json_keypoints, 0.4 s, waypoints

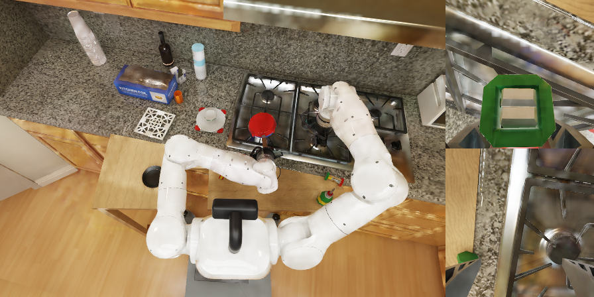R 439 -358 180, 4 -9 -99, 100 -3 5, 72. L 435 -148 95, 74 -12 -66, -9 96 -27, 22. Camera -111 20 1102, 47 3 -88, 3 -100 -1
{"right": {"points": [434.3, -347.1, 299.6, 393.8, -356.5, 178.1, 485.2, -359.3, 182.3]}, "left": {"points": [346.5, -133.7, 174.6, 433.6, -127.6, 89.6, 437.4, -167.7, 100.9]}}

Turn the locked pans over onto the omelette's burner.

{"right": {"points": [420.9, -343.9, 251.9, 365.8, -372.3, 139.4, 455.5, -390.5, 137.4]}, "left": {"points": [380.5, -169.9, 150.4, 468.2, -154.3, 69.4, 469.8, -174.2, 69.8]}}
